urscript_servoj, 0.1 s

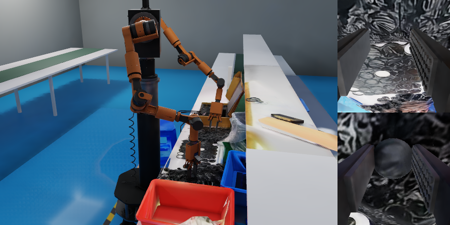R joints 103 -51 -115 -71 44 73 53, 262 -497 37, -1 0 -100, -72 -69 1, 34. L joints -127 -108 128 -14 -50 54 -78, 451 41 77, -19 -46 -87, 92 -39 1, 37. Torso joints 192. Base. Camera 133 -1903 909, 0 94 -34, 100 0 0
servoj([1.8051, -0.8848, -2.0123, -1.2388, 0.7639, 1.2820, 0.9180]) # right
rq_move(135) # right
servoj([-2.2198, -1.8873, 2.2421, -0.2392, -0.8719, 0.9437, -1.3632]) # left
rq_move(125) # left
set_torso([0.192])
set_base([0.000, 0.000, 0.0000])

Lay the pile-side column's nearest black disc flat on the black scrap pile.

servoj([1.8075, -0.8933, -2.0180, -1.2128, 0.7619, 1.2626, 0.9081]) # right
rq_move(148) # right
rq_move(121) # left
set_base([0.000, 0.000, -0.0005])
